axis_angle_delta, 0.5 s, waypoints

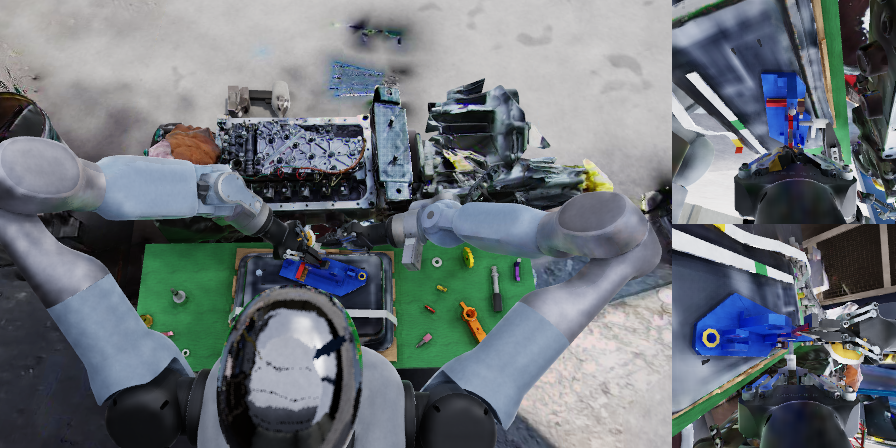R 381 7 625, -1 88 -48, 14 47 87, 13. L 323 5 653, -20 -67 -72, 96 -28 -1, 6. Camera -28 -38 1726, 38 1 -92, 6 -100 1

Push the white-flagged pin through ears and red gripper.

right position: 0.0 0.0 0.1; rotation: -0.80 -0.19 -0.57 0.8; gripper: 0.0
left position: 0.0 -0.6 -0.4; rotation: -0.06 -1.00 0.06 0.2; gripper: 0.0
